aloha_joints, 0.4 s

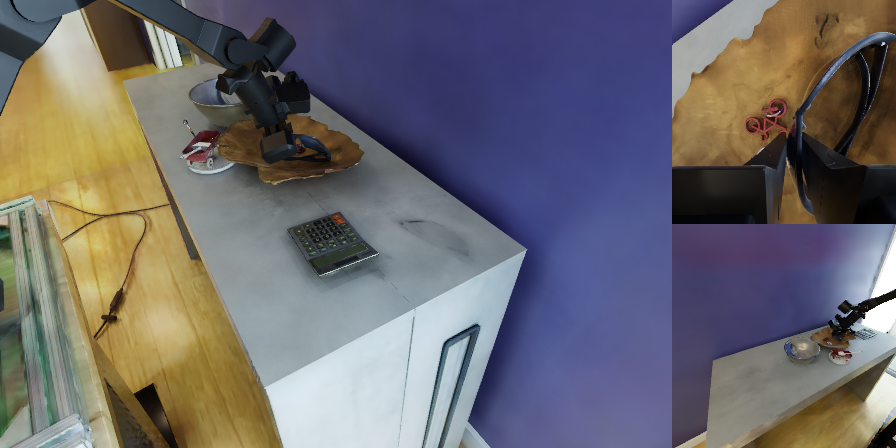R joints 14 134 96 -23 -5 40, 526 152 58, 43 21 -88, -32 -87 -37, 8. Camera 212 -535 454, 40 66 -64, 83 -55 -4
[0.250, 2.347, 1.677, -0.405, -0.095, 0.692, 0.09]

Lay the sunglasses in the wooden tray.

[0.251, 2.367, 1.662, -0.366, -0.095, 0.693, 0.27]
